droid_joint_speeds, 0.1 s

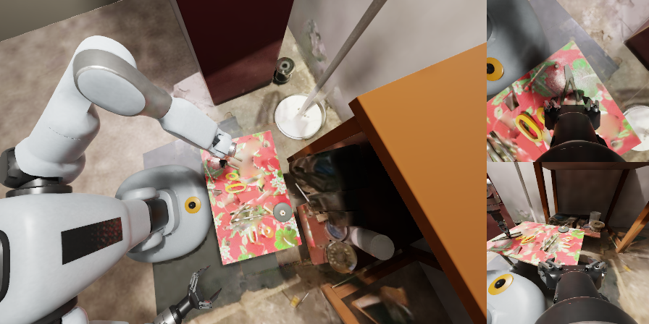R joints -120 74 70 137 20 -32 -36, 300 -317 135, 78 23 -59, 29 -96 0, 102. L joints 130 73 -46 -94 47 -30 -1, 453 204 12, 0 0 -100, 56 83 -1, 79. Camera 504 40 888, 4 14 -99, 97 -23 0

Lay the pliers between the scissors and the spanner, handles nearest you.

[0.00, 0.00, 0.00, 0.00, 0.00, 0.00, 0.00, 0.00, 0.01, 0.05, 0.00, 0.02, 0.01, -0.03, 0.00, 0.61]
